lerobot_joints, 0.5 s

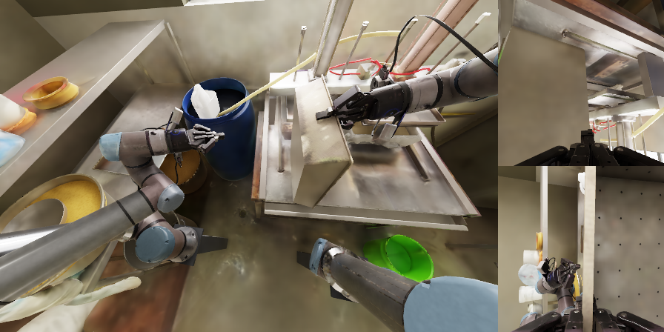R joints 71 -96 91 -36 -29 128, 408 -133 466, -9 95 -32, 2 -32 -95, 8. L joints 61 -115 141 -183 -116 11, 384 183 381, 50 -79 -34, 85 53 0, 0. Camera 71 -4 768, 46 15 -88, 16 -98 -8
{"right_j1.pos": 71.5, "right_j2.pos": -96.5, "right_j3.pos": 91.5, "right_j4.pos": -35.8, "right_j5.pos": -29.4, "right_j6.pos": 128.0, "right_grip.pos": 9, "left_j1.pos": 60.7, "left_j2.pos": -114.9, "left_j3.pos": 141.2, "left_j4.pos": -183.2, "left_j5.pos": -116.3, "left_j6.pos": 11.4, "left_grip.pos": 0}

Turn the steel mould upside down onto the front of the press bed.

{"right_j1.pos": 66.0, "right_j2.pos": -93.1, "right_j3.pos": 88.8, "right_j4.pos": -23.3, "right_j5.pos": -31.9, "right_j6.pos": 115.5, "right_grip.pos": 0, "left_j1.pos": 60.7, "left_j2.pos": -114.9, "left_j3.pos": 141.2, "left_j4.pos": -183.2, "left_j5.pos": -116.3, "left_j6.pos": 11.4, "left_grip.pos": 0}
